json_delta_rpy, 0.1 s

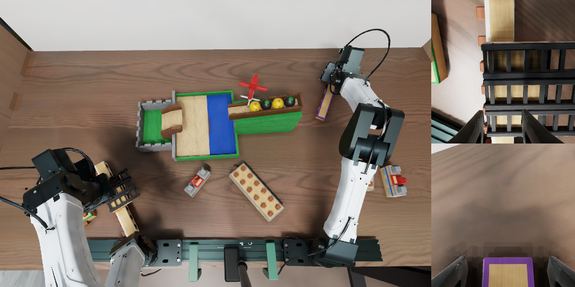R 638 -420 13, 64 -30 -70, -42 -91 0, 57. L 158 362 132, 14 10 -99, 52 -86 -1, 29. Camera 60 37 806, 34 2 -94, 0 -100 -2

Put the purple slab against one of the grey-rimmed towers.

{"left": {"grip": 0.31}}
